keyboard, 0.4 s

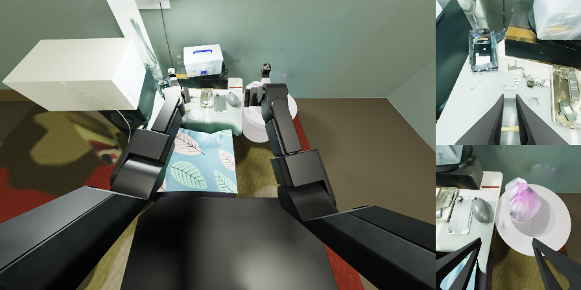R 165 411 458, 0 74 67, 100 -1 0, 87. L -190 465 538, -16 67 72, 98 0 21, 21. Base. Camera 514, -1 87 50, 100 1 0

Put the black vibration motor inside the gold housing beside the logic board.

L> d47 r2 w31 i2 e8 x11
